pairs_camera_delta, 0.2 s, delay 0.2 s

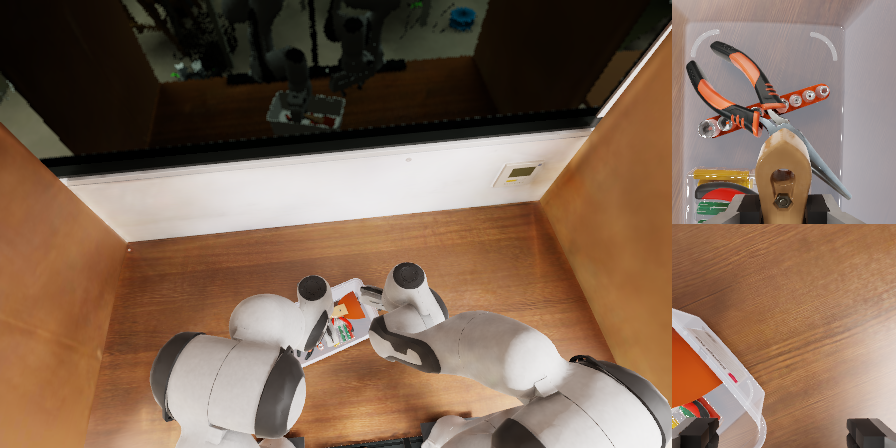R 165 253 1042, 2 49 87, 95 27 -17, 65. L -46 290 1118, 4 48 88, -41 -79 45, 20. Camera 1203, -2 -50 -87

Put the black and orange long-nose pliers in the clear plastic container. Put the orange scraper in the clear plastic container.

R: position x=+0 y=+0 z=+0 rotation rx=+0.0 ry=+0.0 rz=+0.1 grip=-1 | L: position x=+3 y=+6 z=+12 rotation rx=+0.1 ry=-0.1 rz=-0.1 grip=-20
